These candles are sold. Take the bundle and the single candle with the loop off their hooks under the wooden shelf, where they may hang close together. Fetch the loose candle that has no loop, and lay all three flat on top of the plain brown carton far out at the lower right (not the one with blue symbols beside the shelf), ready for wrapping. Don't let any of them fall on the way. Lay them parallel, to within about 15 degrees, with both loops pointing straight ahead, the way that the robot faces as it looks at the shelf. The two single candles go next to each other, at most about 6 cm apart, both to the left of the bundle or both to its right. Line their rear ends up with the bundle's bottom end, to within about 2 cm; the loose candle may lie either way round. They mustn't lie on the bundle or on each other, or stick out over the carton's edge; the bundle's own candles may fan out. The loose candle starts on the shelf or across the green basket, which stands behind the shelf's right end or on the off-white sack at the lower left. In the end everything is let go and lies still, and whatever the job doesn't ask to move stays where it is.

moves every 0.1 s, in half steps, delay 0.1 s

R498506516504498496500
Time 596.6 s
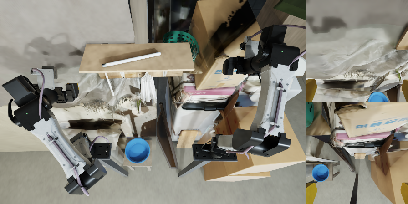C562 R586642364502587550600500496094 L406645348499557582600501500094

R493510531507496493500
R481518550519494486500
R468524558528494483500
R450532536536496482500
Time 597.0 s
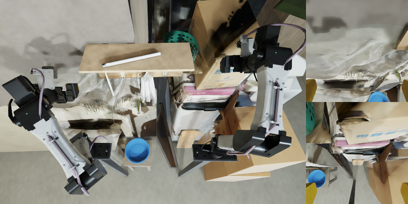C562 R584644371503582557600496500094 L406645348499557582600501500094

R441532513540500483500
R430538486541500487500
R429544476541502491500
R424558464540500496500
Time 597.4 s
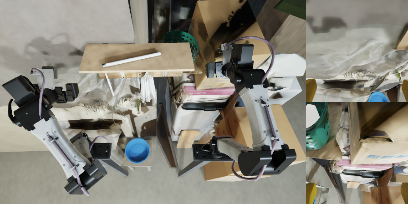C562 R570651375504564576599486507094 L406645348499557582600501500094

R423566458538500498500
R418574453536498500500
R418576451536498502500
R418572447532496502500
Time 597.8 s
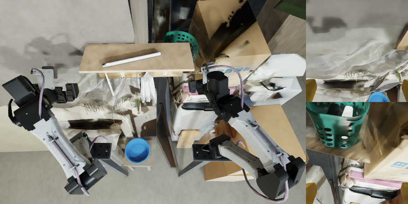C562 R551663368494544589598484515094 L406645348499557582600501500094

R421566444532496502500
R424544446531498505500
R428534450527500503500
R429522460523504504500
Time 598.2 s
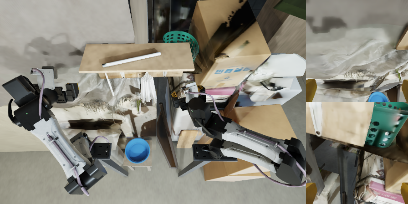C562 R532672358480526595596485525094 L406645348499557582600501500094

R430514466521504504500
R427510476517506504500
R424512482514506502500
R419512493513506505500
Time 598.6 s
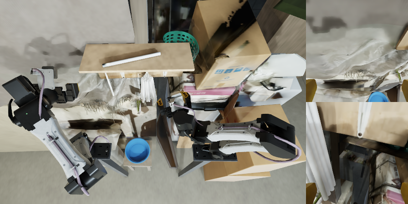C562 R516676352475515596595486527094 L406645348499557582600501500094

R411504500513506511500
R416508501513506513500
R424520500511506513500
R447522490507506511500
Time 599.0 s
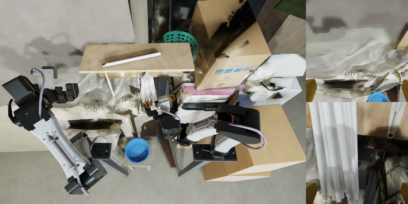C562 R502679352475506597596491525094 L406645348499557582600501500094

R464520482505504511500
R481506478506502513500
R492504481503502510500
R494500487
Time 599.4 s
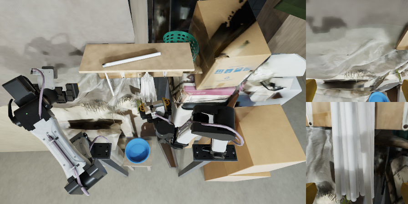C562 R496682350475501597597497525094 L406645348499557582600501500094

R497500492
R497500494
R495500494
R495500494
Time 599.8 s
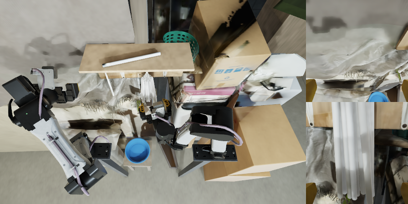C562 R497683349476500597597497524094 L406645348499557582600501500094

R495500494
R496498496
R496498498
R496496500
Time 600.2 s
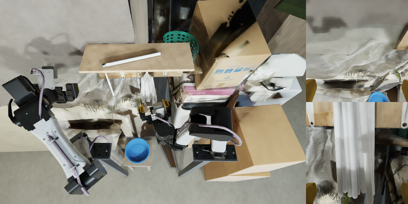C562 R496683348476500597597497524094 L406645348499557582600501500094

R496496500
R496496500
hold
hold
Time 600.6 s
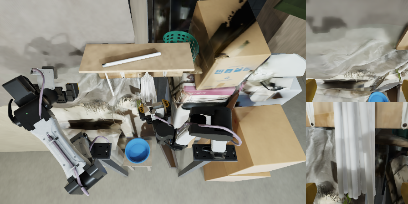C562 R496683348476500597597498524094 L406645348499557582600501500094

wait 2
R497500510
R494500521
R485500548
R478502571
R471504584
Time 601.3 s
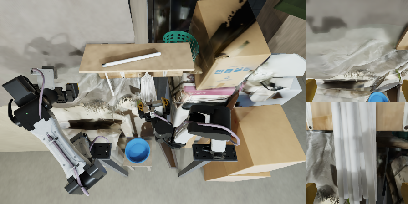C562 R495682352478499598598499522094 L406645348499557582600501500094

R469506582500494498500
R471506570500492498500
R474508559500492496500
R481508542498492496500
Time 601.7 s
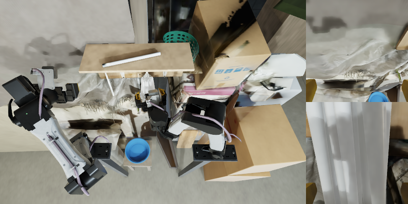C562 R491682365480499598598500520094 L406645348499557582600501500094

R487508532498492496500
R492506519498494498492
R495506513498496498492
R497508508498496498484
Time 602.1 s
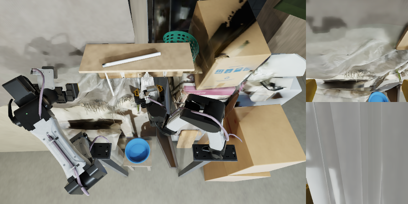C562 R489682369478499597597499522089 L406645348499557582600501500094

R499508508498498498484
R501506508500498498489
R501506508
R501506508
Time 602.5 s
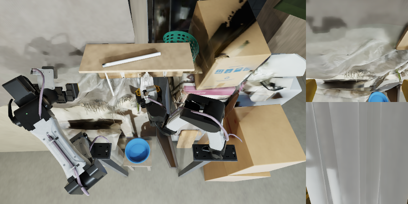C562 R489682369477500597597499523071 L406645348499557582600501500094

R501506506
R502506502
R502506500498500498492
R502506500498500498492
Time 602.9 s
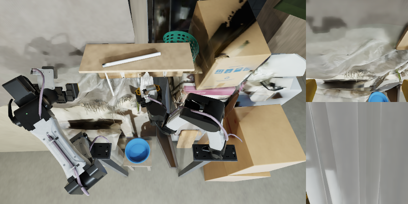C562 R489682370476499597597499524071 L406645348499557582600501500094

R502506500500500500492
R502506500
R502506500
R504498500
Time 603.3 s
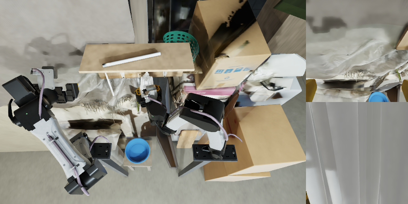C562 R489682370476499597597499524070 L406645348499557582600501500094

R504488500
R504480500
R504470500
R504470500
R502472498
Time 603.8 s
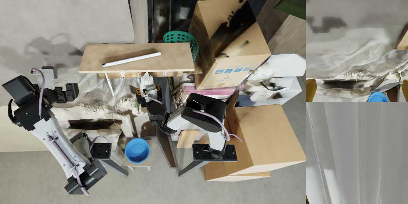C562 R489682370476501597597498524070 L406645348499557582600501500094

R500472498
R500472498
R500472498
R500472498
R500474498
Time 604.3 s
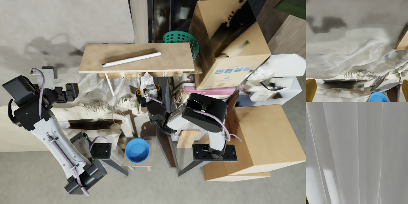C562 R489682370477502597597498523070 L406645348499557582600501500094

R500474498
R498476498
R498478498503500506490
R498482498501500506490
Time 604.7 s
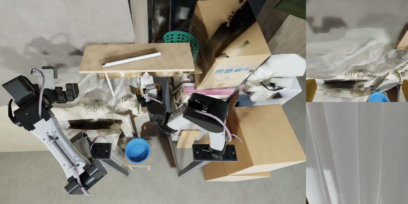C562 R489681370477501597597496523070 L406645348499557582600501500094

R498488500
R498492500
R498496500
R498496502
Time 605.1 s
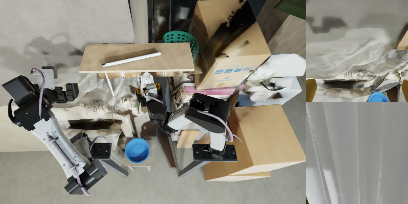C562 R490679370477501597597496523070 L406645348499557582600501500094

R500496502
R498496502
R498496500
R498496500
